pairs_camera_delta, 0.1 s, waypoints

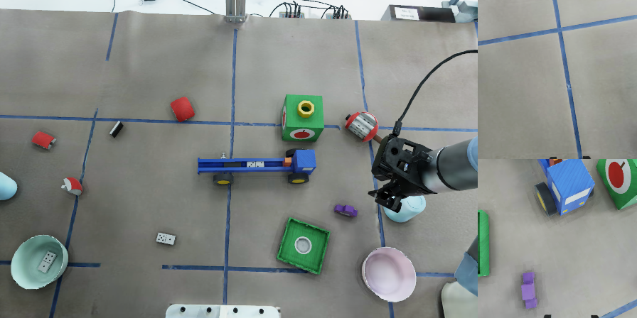R 319 62 714, -16 22 96, 43 -86 27, 40. L -846 -29 620, -4 38 92, 99 17 -3, 26. Camera 807, 1 -35 -94

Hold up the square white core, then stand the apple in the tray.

R: position x=+15 y=-15 z=-10 rotation rx=+2.2 ry=-2.1 rz=+3.4 grip=-1 | L: grip=-1
